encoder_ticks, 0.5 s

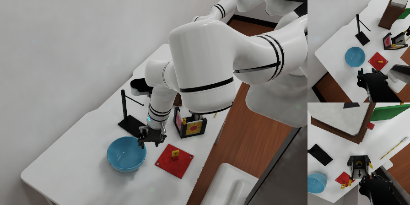R joints 66 95 29 70 95 -63 -80, 249 -40 127, -22 22 -95, -70 -71 0, 16. L joints -40 -48 153 110 -73 -45 -11, 295 295 186, 20 -7 -98, -69 -72 -9, 43. Camera 53 686 799, 37 -63 -68, -85 -52 1
2800,3133,2375,2847,3125,1328,1143,16,1591,1505,3785,3305,1223,1537,1929,43

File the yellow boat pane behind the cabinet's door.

2774,3170,2361,2804,3106,1354,1112,16,1591,1505,3785,3305,1223,1537,1929,44
